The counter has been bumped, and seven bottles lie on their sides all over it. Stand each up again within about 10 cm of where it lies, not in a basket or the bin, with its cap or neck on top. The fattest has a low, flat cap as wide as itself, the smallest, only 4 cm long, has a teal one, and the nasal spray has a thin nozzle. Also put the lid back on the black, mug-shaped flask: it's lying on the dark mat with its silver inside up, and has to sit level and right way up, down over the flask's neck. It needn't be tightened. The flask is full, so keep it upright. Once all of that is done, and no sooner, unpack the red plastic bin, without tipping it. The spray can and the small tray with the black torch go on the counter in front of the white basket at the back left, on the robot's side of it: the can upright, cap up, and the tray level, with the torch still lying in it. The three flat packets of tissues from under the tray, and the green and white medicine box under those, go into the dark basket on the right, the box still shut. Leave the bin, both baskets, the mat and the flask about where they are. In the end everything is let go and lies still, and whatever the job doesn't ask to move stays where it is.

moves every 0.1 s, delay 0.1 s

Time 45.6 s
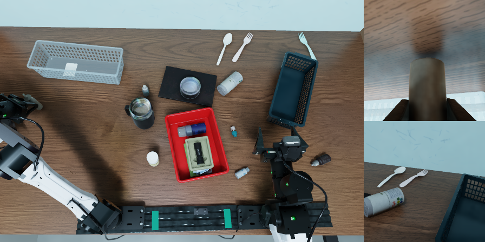C570 R574675314501504600599490500093 L368713347532577556413501549026

L500507499
L500507499
L500509500
L500509499
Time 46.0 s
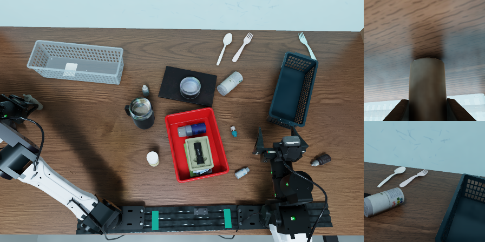C570 R574675314501504600599490500093 L367713347532576556413500549026

L500509499
L500509498
L500509498
L501509498
